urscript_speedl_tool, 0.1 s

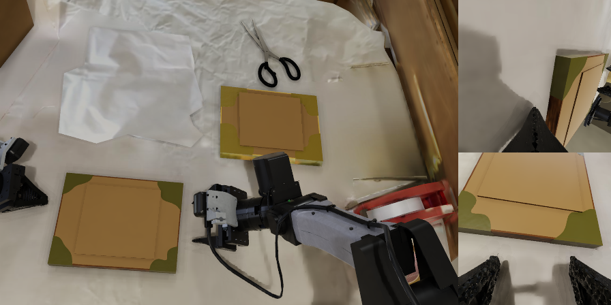R 74 832 265, -77 63 5, -4 -12 99, 71. L -221 846 298, 72 69 8, 69 -73 5, 0. Camera 857, 14 89 44, 99 -16 0

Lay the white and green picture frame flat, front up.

speedl(in_tool([0.003, -0.002, 0.009, 0.03, -0.01, 0.00]), a=5) # right
rq_move(65) # right
speedl(in_tool([0.003, -0.001, -0.002, 0.00, 0.00, 0.00]), a=5) # left
rq_move(255) # left
